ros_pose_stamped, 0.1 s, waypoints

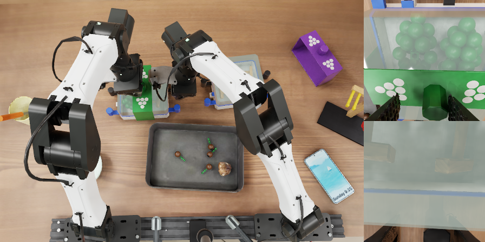R 397 46 36, -6 21 -97, 100 4 -6, 39. L 380 160 109, -4 -17 -98, 100 2 -5, 46. Camera 28 34 902, 30 0 -95, -2 -100 -1
right_pose: {position: {x: 0.3972, y: 0.0461, z: 0.0356}, orientation: {x: -0.692, y: -0.713, z: -0.055, w: 0.098}}
right_gripper: {position: 0.0394}
left_pose: {position: {x: 0.3799, y: 0.1600, z: 0.1092}, orientation: {x: 0.696, y: 0.712, z: -0.077, w: 0.044}}
left_gripper: {position: 0.0459}

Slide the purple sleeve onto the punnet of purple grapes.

right_pose: {position: {x: 0.4027, y: 0.0457, z: 0.0913}, orientation: {x: -0.689, y: -0.713, z: -0.085, w: 0.098}}
right_gripper: {position: 0.0400}
left_pose: {position: {x: 0.3875, y: 0.1600, z: 0.1476}, orientation: {x: 0.697, y: 0.712, z: -0.072, w: 0.055}}
left_gripper: {position: 0.0456}
